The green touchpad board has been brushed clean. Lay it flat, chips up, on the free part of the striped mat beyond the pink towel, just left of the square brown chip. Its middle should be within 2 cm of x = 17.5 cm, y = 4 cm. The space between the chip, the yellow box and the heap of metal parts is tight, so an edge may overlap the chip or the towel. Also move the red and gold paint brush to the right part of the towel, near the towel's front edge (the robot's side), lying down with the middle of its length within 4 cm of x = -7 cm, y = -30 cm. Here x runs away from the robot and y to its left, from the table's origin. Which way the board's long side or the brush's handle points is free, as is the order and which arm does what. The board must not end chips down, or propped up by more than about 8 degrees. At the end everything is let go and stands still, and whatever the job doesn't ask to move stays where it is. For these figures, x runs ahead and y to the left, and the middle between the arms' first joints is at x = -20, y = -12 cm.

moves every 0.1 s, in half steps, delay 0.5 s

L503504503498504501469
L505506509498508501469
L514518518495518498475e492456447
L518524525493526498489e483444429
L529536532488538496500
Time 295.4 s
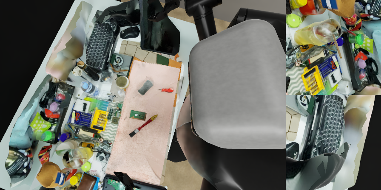C578 R502662392419558497496499600093e584655323 L461660198432557546557501582092e588622162

L534542538488544496500
L534542545489548498500
L537544546486548497500
L537544546486548497500
L535542546487548499500
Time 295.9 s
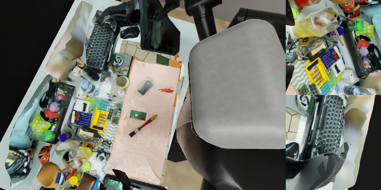C578 R502662392419558497496499600093e584655323 L465664203441559555571506570062e584616153

L536544544487548499500
L537542546487550499500
L534540545487550499500e390486459
L532540545487550499500
L534540545487550499500
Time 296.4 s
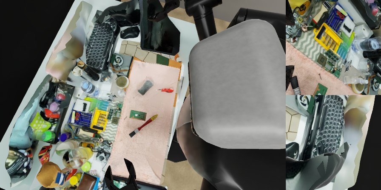C578 R502662392419558497496499600093e584655323 L473674215469567567594512532062e569610138

L534540545487550499500
L534540543485550499500
L531540542485550499500
L529534536489542498500
L518528514487532501500
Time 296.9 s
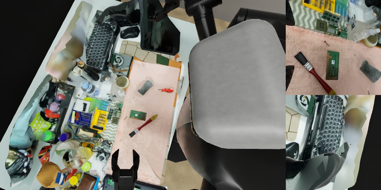C578 R502662392419558497496499600093e584655323 L482684226499575566598512487062e542605130

L523530527489536500500e502606540
L527532548491542499500
L529532558493544498500
L523526549493538498500
L519524538493530498500
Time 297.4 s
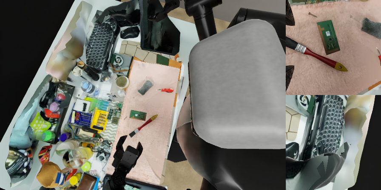C578 R502662392419558497496499600093e584655323 L489693235523583552586508449062e512605134

L512516525496520500500
L508510516498512501500
L503504507
hold
hold
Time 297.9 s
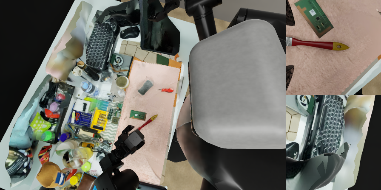C578 R502662392419558497496499600093e584655323 L496701244539586532563501422062e509626146

hold
hold
L503518503500500500475
L507532508500498500475
L513542510499496498482
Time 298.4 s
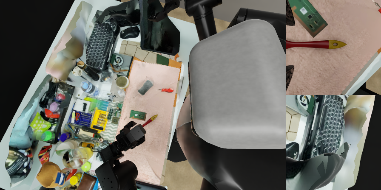C578 R502662392419558497496499600093e584655323 L497702246540586530559500419062e508631151

L516548509499496498494
L516546507
L513542506
L508532503
L505522502
L503512501
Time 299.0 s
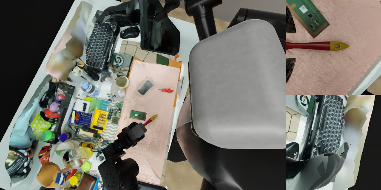C578 R502662392419558497496499600093e584655323 L498710248539587530560500420039e509633152

L503506501
L503506501
L502506499
L502506499
L502506499
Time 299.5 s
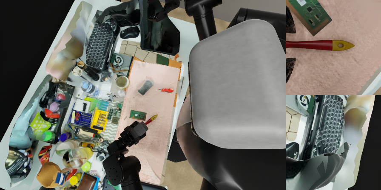C578 R502662392419558497496499600093e584655323 L500717249540587530560500420039e510636155

L502506499
L501506497
L501506497
L501506497
L501506497
L501506497
L501506497
L501506497
L501506497
L501506497500498500469
L501506497500498500469
L501504497500498500477
L500504496500498500490
L500504496500498500490
L500504496498498501490
L500492496
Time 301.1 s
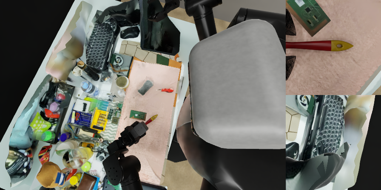C578 R502662392419558497496499600093e584655323 L500716249540586531560500420019e510636155

L500480496
L503460503
L506448510502502499490
L517448534503506501490
L525454553503508501490
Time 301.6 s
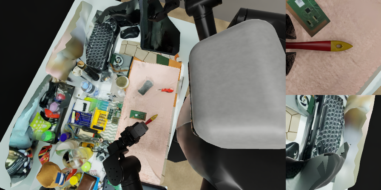C578 R502662392419558497496499600093e584655323 L500716249540586531561500421019e510636154

L544470586506512500490
L552486602507514502490
L564492617506516500490
L566496620504516500490
L566496622505516502490
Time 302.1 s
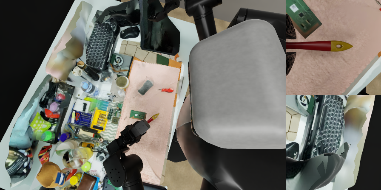C578 R502662392419558497496499600093e584655323 L503706254540587529559500419019e509637158

L568496622505516502490
L564502617504516500490
L563508613504516500490
L550512596504514500490
L544512580504512500490
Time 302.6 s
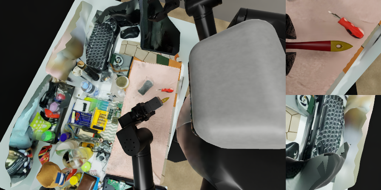C578 R502662392419558497496499600093e584655323 L517705282542587527548505412019e508648180

L526510552503508501490e486490553
L519506533e481488535
L503504514
L503500503
L501498502
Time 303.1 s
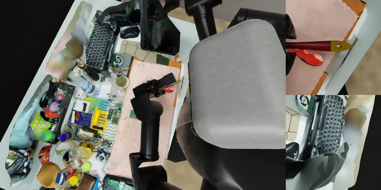C578 R502662392419558497496499600093e584655323 L531707308544586525537508407019e509652204

hold
hold
hold
hold
L501508504500504500490
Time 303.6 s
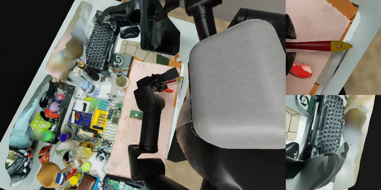C578 R502662392419558497496499600093e584655323 L533708312545586525535509407019e507650211

L504518505500508500490
L503526503500510500490
L503528501500510500490
L500524500498506501490
L501518502e483490511
L501510502e481490507
L497508497499504503490
L499506496
hold
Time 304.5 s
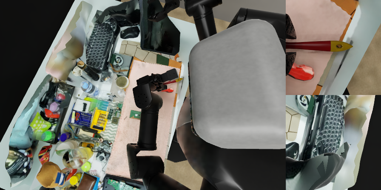C578 R502662392419558497496499600093e584655323 L534714313546586521528509404019e506650213

hold
hold
L500500500500500500514
L500498500500500500509
L500488500500500500506
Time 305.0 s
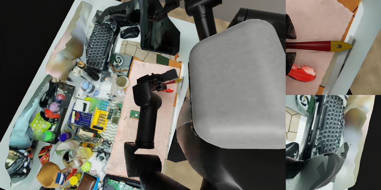C578 R502662392419558497496499600093e584655323 L534715313546586521527509404019e504648214

L500478500
L493464492
L487456483e475490480
L481462477e471488475
L481472473
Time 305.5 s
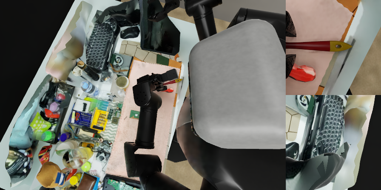C578 R502662392419558497496499600093e584655323 L535715313546586520526508404027e503648213

L488488481
L495496493
hold
L497500497
L497502497
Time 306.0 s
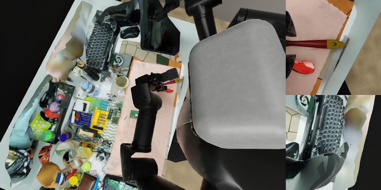C578 R502662392419558497496499600093e584655323 L532705309546586520526509404027e500647211

L497502497
hold
hold
hold
hold
L493500494500502500534
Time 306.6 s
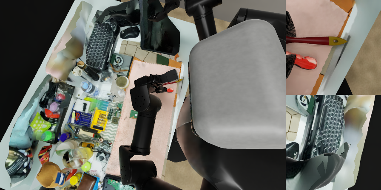C578 R502662392419558497496499600093e584655323 L532705308546586521526509404027e499646209

L487500488500504500534
L470498473499508503526
L457496461498510505510
L438496445497514508500
L427496434497520508500
L417496429495520510500
L414496426495520510500
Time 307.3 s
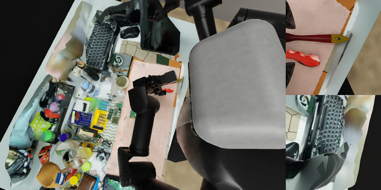C578 R502662392419558497496499600093e584655323 L529705305547586518523508403059e497645206

L415496425495520510500e452454459
L415496425495518510500e454452460
L418498427495520510500
L420498426495520508500
L433498438495516508500
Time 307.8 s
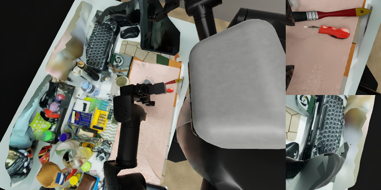C578 R502662392419558497496499600093e584655323 L512704288543590508505506400061e487638197

L444498449497512508500
L466500468497508503500
L475500480497504503500e481474495
L490500491e485478499
L493500494
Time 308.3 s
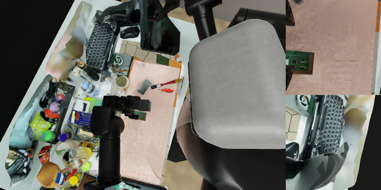C578 R502662392419558497496499600093e584655323 L493702270536593497487502401061e479629188

hold
hold
hold
L509518501
L517534500
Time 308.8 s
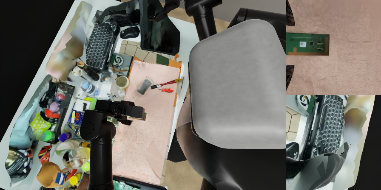C578 R502662392419558497496499600093e584655323 L487702265533594494483500401061e476624186

L522550496
L523554498
L520550497
L518544497
L512536498
L508528499
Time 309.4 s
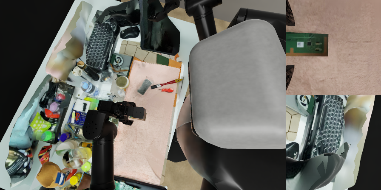C578 R502662392419558497496499600093e584655323 L489708265533594495483501401061e477626186

L504516500
L502508499
L502506499
L502506499
L502506499
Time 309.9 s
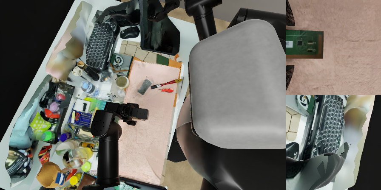C578 R502662392419558497496499600093e584655323 L493718264534594494483500401061e479629188

L502506499
L502506499
L502506499
L502506499
L502506499
L502506499
L502506499
L502506499
L502506499
L502506499
L502504499500500500473
L501504497500500500473
L501502497500500500478
L503502497499500498489
L503502497499500498489
